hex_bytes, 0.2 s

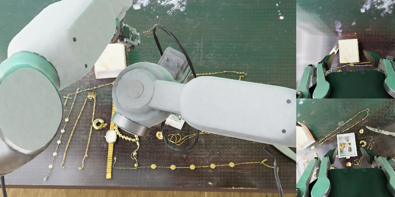R 55 841 513, 21 88 43, 87 4 -49, 73. L -87 834 653, -3 94 34, 100 0 9, 85. Camera 885, 0 85 53, 100 0 0

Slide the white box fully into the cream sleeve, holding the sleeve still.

7CC7EB8078289D379638A800800800800800800253
